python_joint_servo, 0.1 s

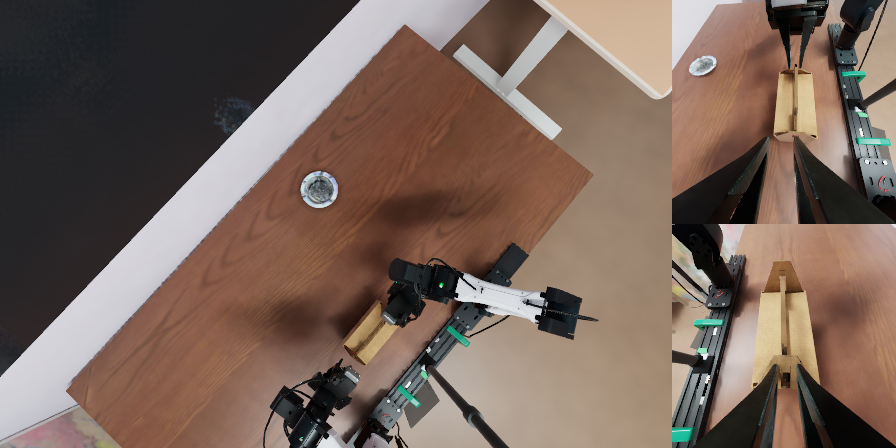R joints 26 73 43 -34 -44 -53, 194 -29 150, -1 76 -65, 100 0 -2, 20. L joints 6 74 60 -78 49 97, 206 149 211, 6 -75 -66, -100 -4 -5, 24. Camera 358 -5 1345, 10 -9 -99, -75 -66 -1
right.servo_j([0.459, 1.279, 0.752, -0.589, -0.772, -0.931])
right.gripper.move(0.020)
left.servo_j([0.107, 1.287, 1.048, -1.369, 0.850, 1.696])
left.gripper.move(0.024)

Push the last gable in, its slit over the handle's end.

right.servo_j([0.459, 1.279, 0.751, -0.588, -0.772, -0.931])
left.servo_j([0.199, 1.346, 0.994, -1.430, 0.793, 1.885])
